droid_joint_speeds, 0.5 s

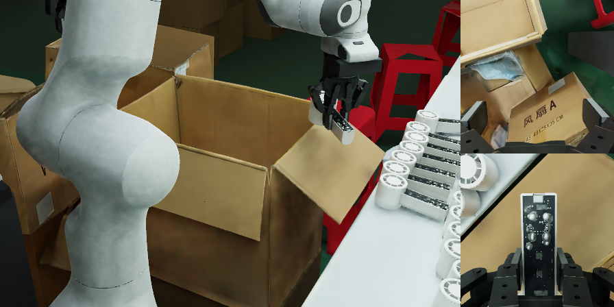R joints 7 18 -3 -114 1 132 75, 601 -255 178, 0 0 -100, -90 44 0, 26. L joints 0 -41 -1 -153 0 112 44, 325 302 318, -1 1 -100, -100 0 1, 85. Camera -314 -893 688, 60 64 -48, 73 -69 0

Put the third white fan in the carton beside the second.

[0.20, 0.03, 0.01, 0.05, 0.00, -0.02, 0.73, 1.00, 0.00, 0.00, 0.00, 0.00, 0.00, 0.00, 0.00, 0.00]
